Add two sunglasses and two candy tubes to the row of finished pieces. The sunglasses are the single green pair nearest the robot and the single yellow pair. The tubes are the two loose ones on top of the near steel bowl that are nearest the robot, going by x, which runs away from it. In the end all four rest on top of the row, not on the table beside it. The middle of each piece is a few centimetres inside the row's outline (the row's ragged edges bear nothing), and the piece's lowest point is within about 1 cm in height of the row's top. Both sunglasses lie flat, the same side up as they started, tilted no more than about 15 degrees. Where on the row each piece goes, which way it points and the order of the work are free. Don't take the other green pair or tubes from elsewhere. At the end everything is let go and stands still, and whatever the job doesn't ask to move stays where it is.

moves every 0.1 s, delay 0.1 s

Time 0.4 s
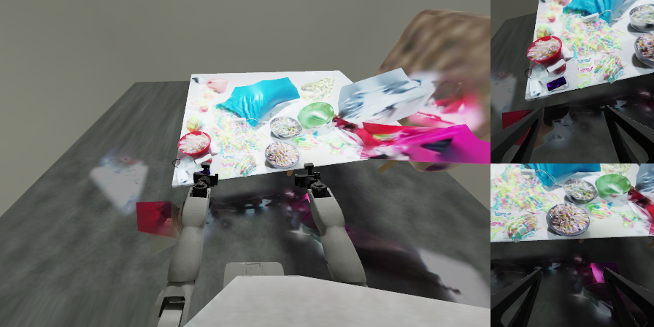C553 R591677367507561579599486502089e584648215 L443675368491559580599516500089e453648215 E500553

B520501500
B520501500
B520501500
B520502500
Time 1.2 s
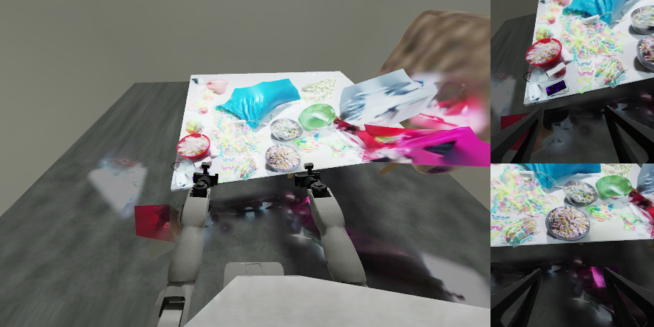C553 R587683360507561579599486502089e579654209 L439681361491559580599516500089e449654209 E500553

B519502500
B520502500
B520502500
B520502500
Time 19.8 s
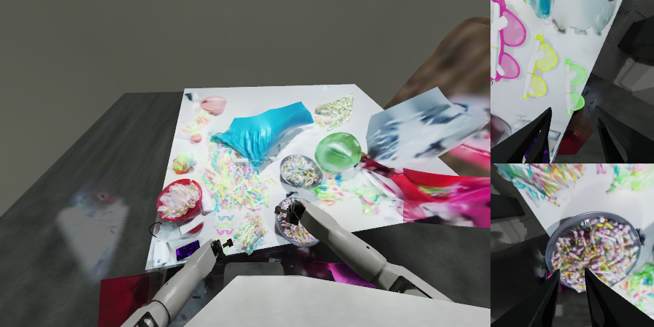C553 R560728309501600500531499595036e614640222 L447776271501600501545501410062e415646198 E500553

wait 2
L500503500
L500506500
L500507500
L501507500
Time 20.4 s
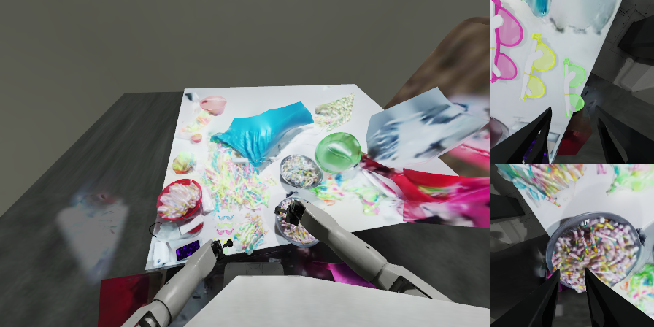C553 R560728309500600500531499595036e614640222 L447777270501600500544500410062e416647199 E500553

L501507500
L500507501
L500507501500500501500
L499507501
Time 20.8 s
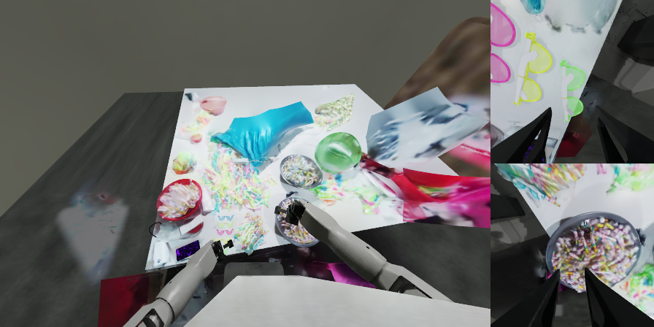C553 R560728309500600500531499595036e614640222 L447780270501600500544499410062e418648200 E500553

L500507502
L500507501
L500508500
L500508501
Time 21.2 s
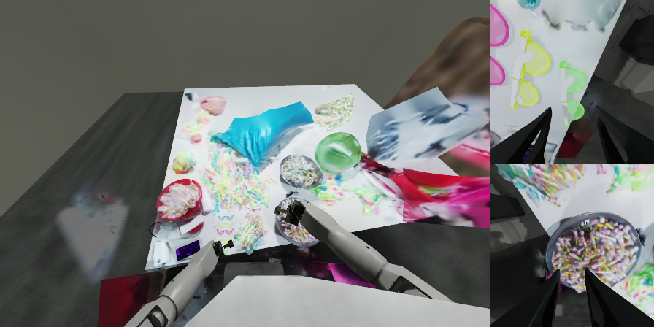C553 R560728309500600500531499595036e614640222 L447783270500600500544500410062e420649201 E500553

L500507501
L500507501
L500507501
L500507501
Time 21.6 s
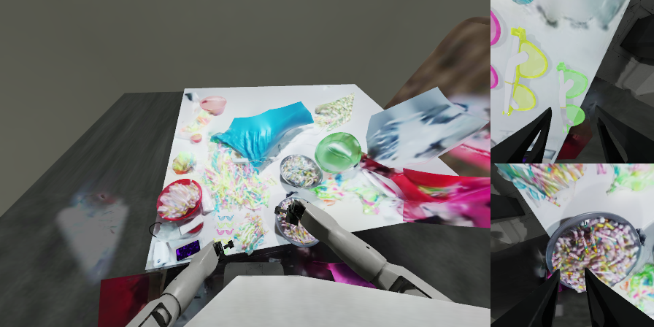C553 R560728309500600500531499595036e614640222 L447786269500600500544500410062e422649203 E500553

L500507502
L499507502
L500507502
L500507501
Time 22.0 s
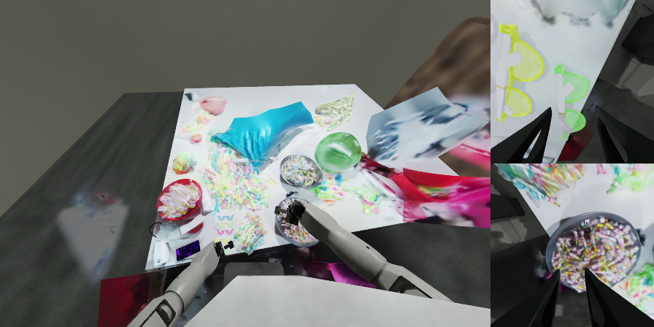C553 R560728309500600500531499595036e614640222 L447789270500600500544500410062e425650205 E500553

L500506501
L500504501
L499503502
L499503502
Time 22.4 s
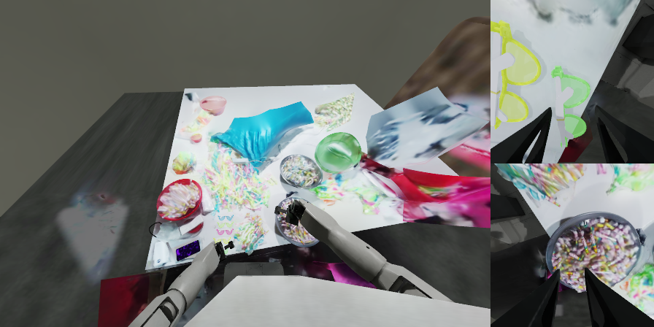C553 R560728309500600500531499595036e614640222 L448791269501600500544499410062e426651206 E500553

L499503501
L500500500
L500500500500500500500
L499500499
L500499499
L499498499
L498498499
L499498500
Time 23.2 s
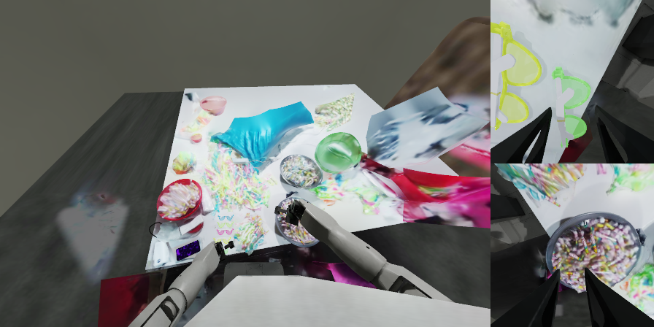C553 R560728309500600500531499595036e614640222 L448791270501600499544499410062e427651206 E500553

L498498498
L497499497
L496500497
L495500497
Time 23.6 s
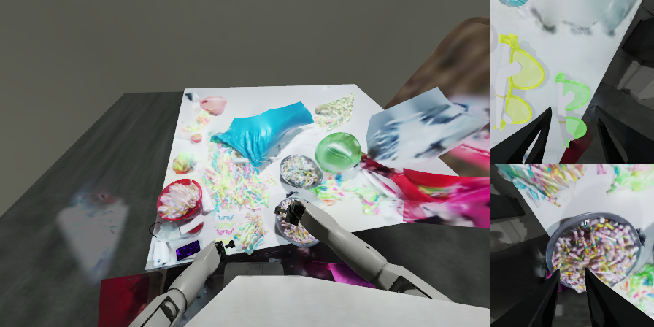C553 R560728309500600500531499595036e614640222 L449790271501600500544499410062e426651206 E500553

L495500497
L496500497
L498500498
hold
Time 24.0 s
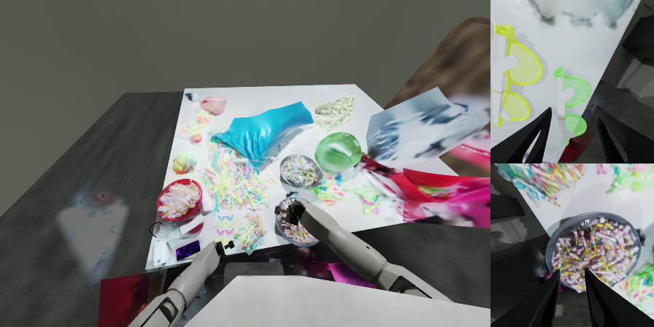C553 R560728309500600500531499595036e614640222 L448790270500600500544499410062e426651206 E500553

hold
hold
L500500501500500500460
L500500500500500500460
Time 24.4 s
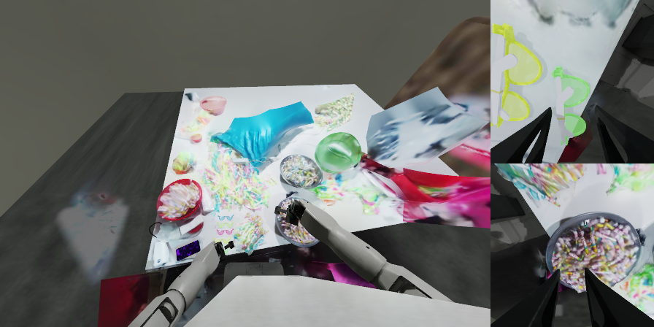C553 R560728309500600500531499595036e614640222 L448790270501600500544499410048e426651205 E500553

L500500500500500500460
L500500500500500500462
L500500500500500500462
L500500501500500500462
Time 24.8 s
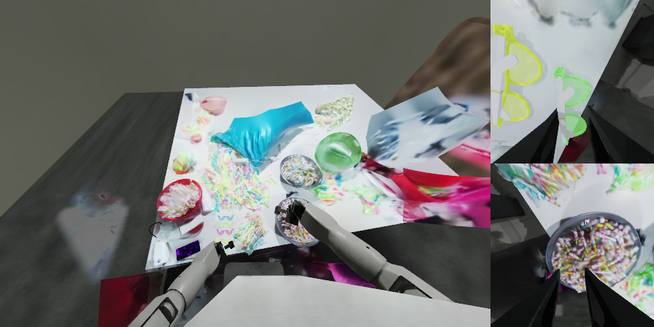C553 R560728309500600500531499595036e614640222 L448790270501600500544499410039e425650205 E500553

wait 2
L501483500
L501467500
L498452500
L494446496
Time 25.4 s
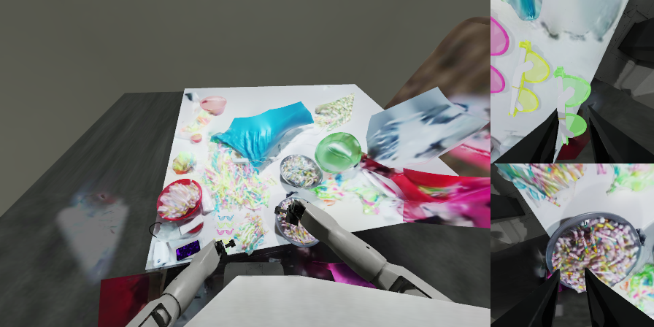C553 R560728309500600500531499595036e614640222 L450781270501600499544499410039e420649201 E500553

L500447503500499501490
L510451513501498500490
L522471523501497499490
L529488529502496499490
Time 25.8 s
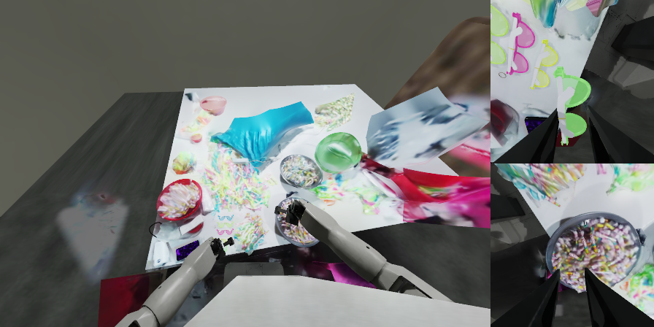C553 R560728309500600500531500595036e614640222 L451762272500600499546499411039e410644195 E500553

L530498530501495500490e532515514
L525498520e528512507
L527499519501497499490
L527500522500496499490
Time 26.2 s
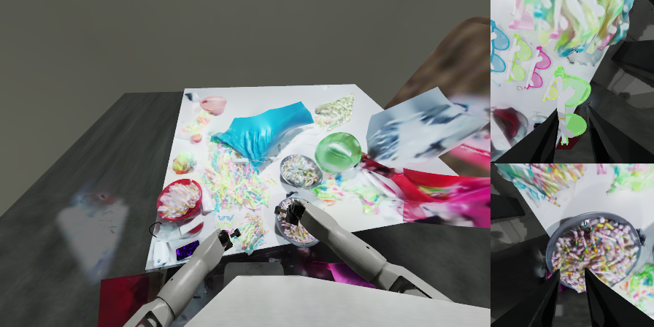C553 R560728309500600500531500595036e614640222 L462760281501600500551499414039e420648200 E500553

L527501527500496500490
L523497525
L525496526502498499490e530508511
L526499525501496500490e536509512
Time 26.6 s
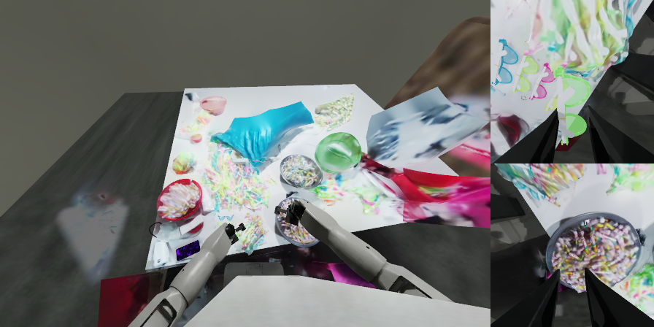C553 R560728309500600500531500595036e614640222 L469759291500600500554501416039e429651206 E500553

L533501524500495499490
L530499516
L525498522501497499490
L524499525501496500490e536504516
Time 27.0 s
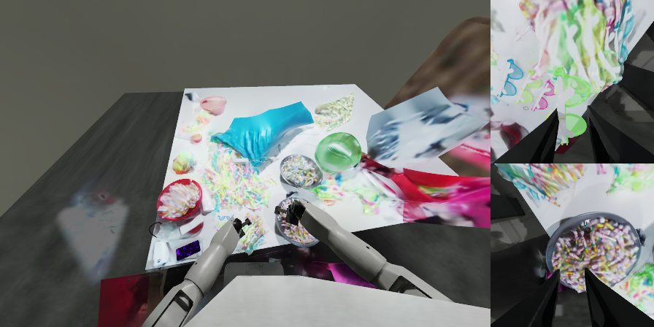C553 R560728309500600500531500595036e614640222 L478760296501600500558499418039e439653210 E500553

L526500529500495500490e542503519
L530498520500497498490
L530505516500498498490
L520512516
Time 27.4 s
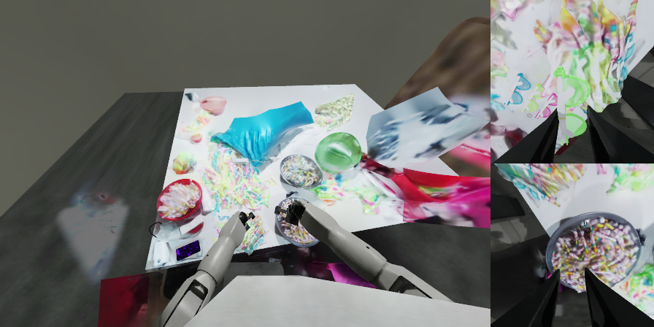C553 R560728309500600500531500595036e614640221 L488760306501600500562500422039e452654217 E500553

L514516514500498500490
L513509514e528498513
L509508510e524498509
L511510503
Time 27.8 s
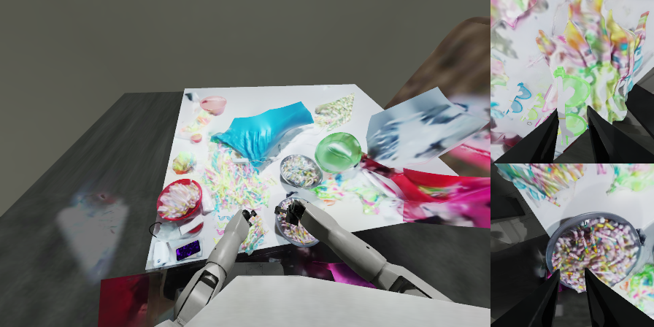C553 R560728309500600500531500595036e614640222 L489766310499600501564501423039e460654223 E500553

L509511499
L504509501
L501507504
L502505505
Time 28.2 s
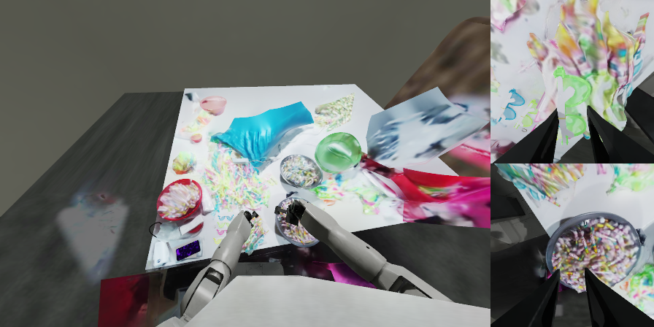C553 R560728309500600500531500595036e614640222 L491771309500600499563500423039e463653225 E500553

L504505505
L504506503
L503504503
L503501503
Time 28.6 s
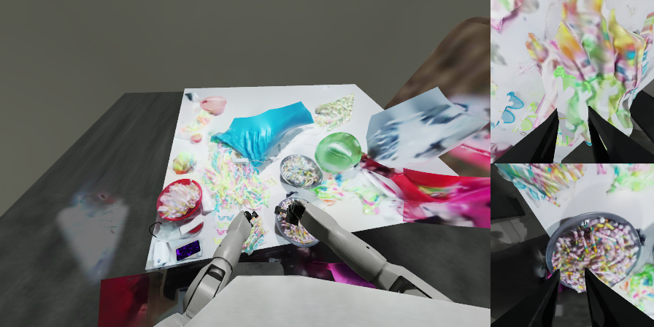C553 R560728309500600500531500595036e614640222 L491773309500600499563500423039e465653227 E500553

L503499504
L503499504
L503499503
L502499502
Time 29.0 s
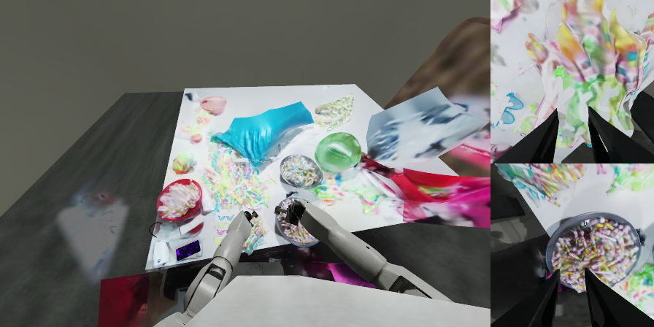C553 R560728309500600500531500595036e614640222 L491773309500600500563500423039e465653227 E500553

hold
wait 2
L500500501500499500525
L500500500500499500525
L501500500500500500522
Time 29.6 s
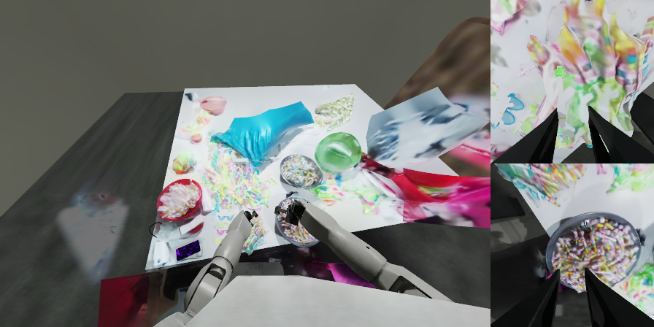C553 R560728309500600500531500595036e614640222 L491773310500600500564500423050e465653227 E500553

L500500499500500500505
hold
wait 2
L499486499
L498471499500501500500
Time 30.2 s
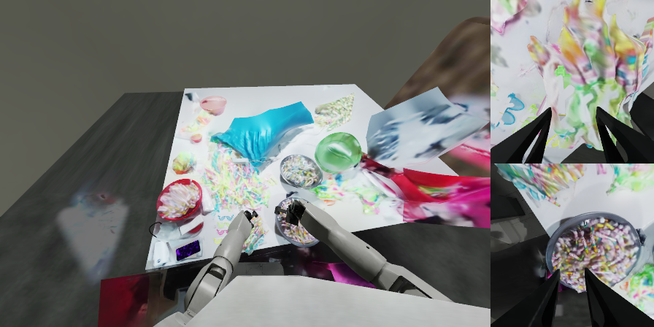C553 R560728309500600500531500595036e614640222 L492771310501600500565499424063e463653226 E500553

L483467493501508501500
L462473484500513502500
L448488478500515503500
L444498478500515503500e455500475
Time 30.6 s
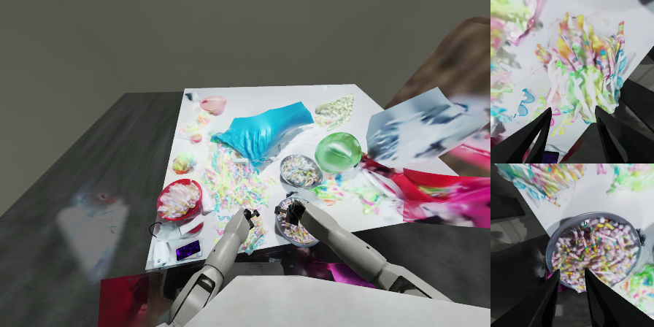C553 R560728309500600500531500595036e614640222 L490759308503600501554499416063e454654219 E500553

L456502482500512502500e472499480
L468502482500511501500
L475500481499514499500
L473500486500512500500
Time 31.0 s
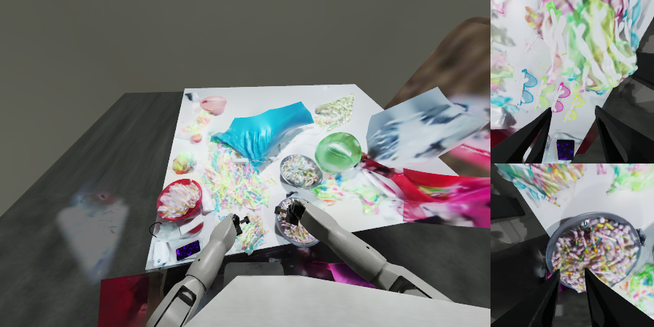C553 R560728309500600500531500595036e614640221 L474759300502600501535500406063e438653211 E500553

L461501486500511502500
L459501484500513502500
L467501484500512502500
L467505482499512502500
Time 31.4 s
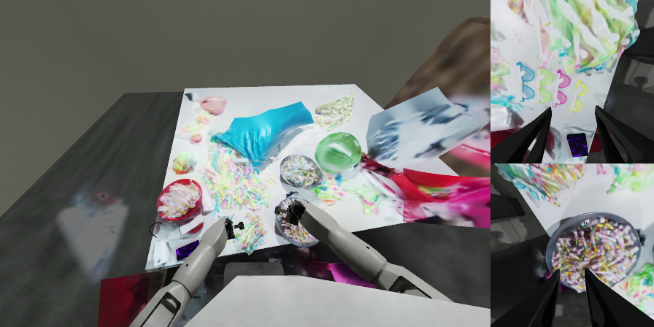C553 R560728309500600500531500595036e614640222 L460760296500600501520501402063e426651208 E500553

L467508482499513501500
L470508484499512500500
L476518489500507501500
L485525494500504501500
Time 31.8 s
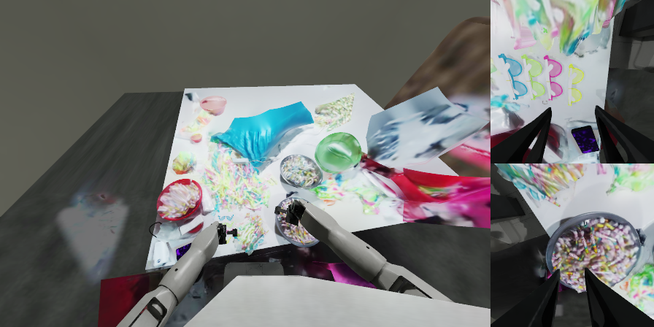C553 R560728309500600500531500595036e614640222 L451763291501600501506501400063e419649206 E500553

L493526493
L500519499500502500500
L502510503
L501508503
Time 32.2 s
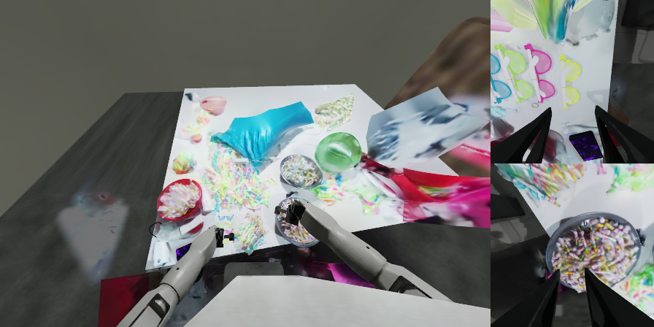C553 R560728309500600500531500595036e614640222 L448772288500600500503500400063e421649208 E500553

L501509502
L500510501
L501509500
L502508502
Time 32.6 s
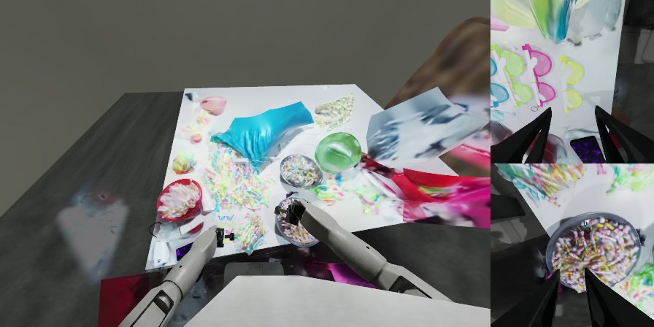C553 R560728309500600500531500595036e614640222 L447775288500600500503500400063e423650210 E500553

L502507502
L502507502
L502505501
L501502501
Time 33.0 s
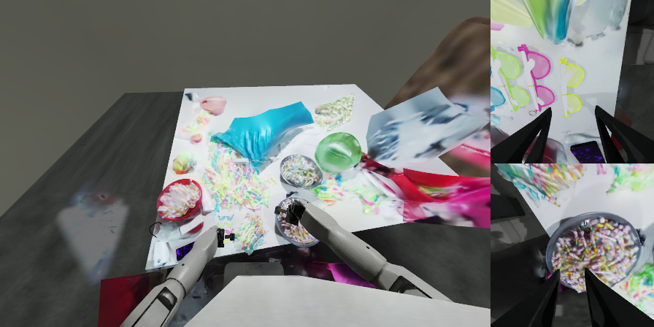C553 R560728309500600500531500595036e614640222 L448778288500600500503500400063e425650211 E500553

hold
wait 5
L500503500500501500495
L501506500500501500495
L501508500
